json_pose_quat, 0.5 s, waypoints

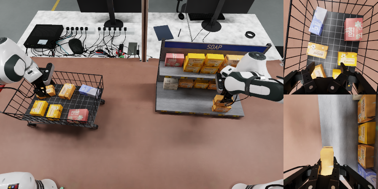R 509 -470 170, 0 2 -100, 99 -10 0, 34. L 496 532 249, 2 -11 -99, -100 -3 -2, 82. Camera -6 10 1011, 54 1 -84, 2 -100 0
{"right": {"position": [0.509, -0.470, 0.170], "rotation": [0.008, -0.742, -0.670, -0.007], "gripper": 0.034}, "left": {"position": [0.496, 0.532, 0.249], "rotation": [0.031, 0.716, -0.695, 0.046], "gripper": 0.082}}

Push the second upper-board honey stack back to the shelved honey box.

{"right": {"position": [0.503, -0.478, 0.167], "rotation": [0.000, -0.731, -0.683, 0.002], "gripper": 0.000}, "left": {"position": [0.527, 0.605, 0.227], "rotation": [0.010, 0.784, -0.620, 0.018]}}
